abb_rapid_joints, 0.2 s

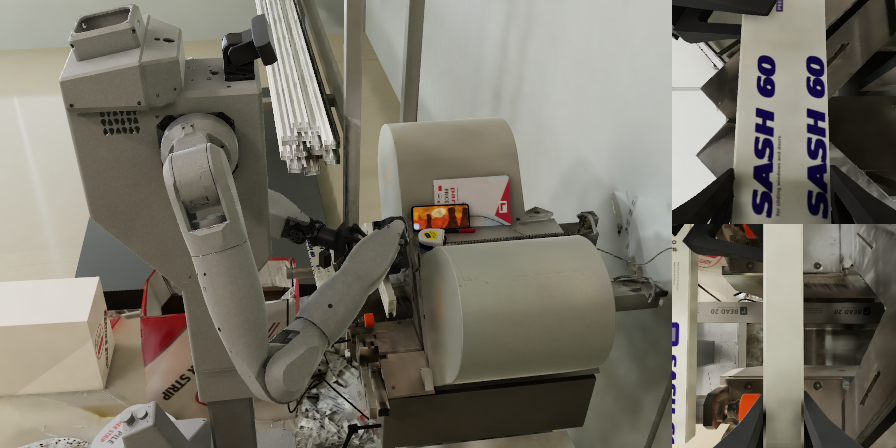R joints -13 -27 38 113 36 -46 83, 419 -1 161, 0 46 -89, 100 -1 -1, 21. L joints -26 38 -23 -112 -69 -2 -17, 406 119 144, 81 -59 -2, -1 1 -100, 56. Camera 68 -1468 1340, 13 82 -56, 99 -15 0
T_ROB_R: MoveAbsJ [-13.4,-27.3,37.8,113.2,35.8,-46.2,83.5], vmax, fine, tool0;
T_ROB_R: g_MoveTo 20.8;
T_ROB_L: MoveAbsJ [-25.8,38.5,-22.6,-112.1,-69.2,-1.9,-17.0], vmax, fine, tool0;
T_ROB_L: g_MoveTo 56.2;

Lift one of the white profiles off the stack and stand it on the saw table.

T_ROB_R: MoveAbsJ [-13.2,-27.1,37.8,113.2,36.5,-45.6,83.5], vmax, fine, tool0;
T_ROB_R: g_MoveTo 0.0;
T_ROB_L: MoveAbsJ [-25.9,38.8,-22.7,-112.5,-68.4,-1.8,-17.2], vmax, fine, tool0;
T_ROB_L: g_MoveTo 77.9;
